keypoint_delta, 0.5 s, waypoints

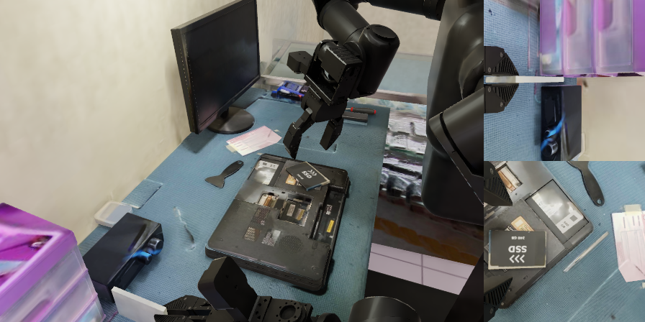R 159 488 731, -12 98 16, 89 4 46, 90. L -122 541 331, -79 51 33, 39 0 92, 9. Camera 604, 0 58 82, 100 0 0

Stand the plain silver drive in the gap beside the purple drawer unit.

R507503502501502503510496506 L495506501497499493504499509
